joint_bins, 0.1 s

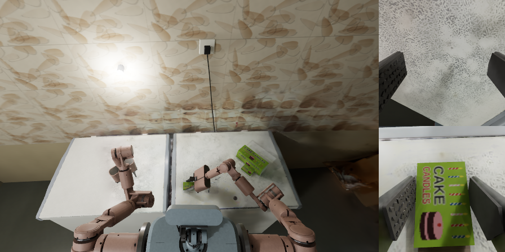R joints -50 85 48 -75 60 76 -51, 425 30 23, 1 65 -76, 100 -1 0, 51. L joints -128 -107 85 -104 26 137 -28, 433 419 91, 3 2 -100, 66 -75 1, 82. Camera -118 5 1244, 66 1 -75, 1 -100 -1

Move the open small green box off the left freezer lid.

129 129 128 132 130 129 124 205 128 128 128 128 128 128 128 254
